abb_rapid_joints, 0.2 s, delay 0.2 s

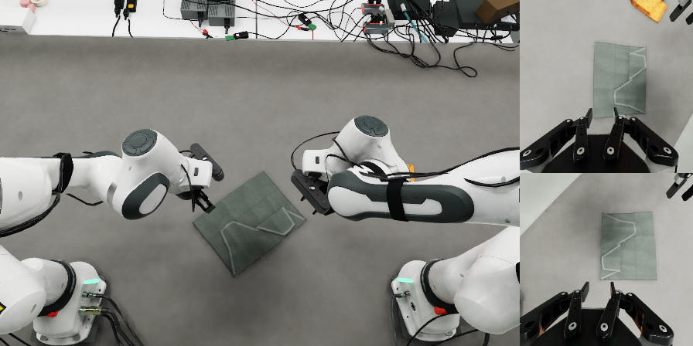R joints 41 -10 11 -153 28 142 -96, 216 -170 153, -18 19 -97, 79 61 -2, 49. L joints -35 -8 -23 -154 -29 155 16, 226 137 141, -5 -24 -97, -75 -64 20, 49. Camera -49 4 1023, 39 -3 -92, -1 -100 3
T_ROB_R: MoveAbsJ [41.2,-10.0,10.8,-153.5,27.7,142.4,-96.3], vmax, fine, tool0;
T_ROB_R: g_MoveTo 48.7;
T_ROB_L: MoveAbsJ [-35.1,-7.7,-23.5,-154.2,-29.3,154.9,15.5], vmax, fine, tool0;
T_ROB_L: g_MoveTo 49.0;

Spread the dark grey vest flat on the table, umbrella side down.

T_ROB_R: MoveAbsJ [42.8,-8.7,11.3,-153.7,30.4,145.2,-99.6], vmax, fine, tool0;
T_ROB_R: g_MoveTo 48.9;
T_ROB_L: MoveAbsJ [-36.4,-5.9,-24.1,-153.5,-31.2,156.8,17.0], vmax, fine, tool0;
T_ROB_L: g_MoveTo 48.7;
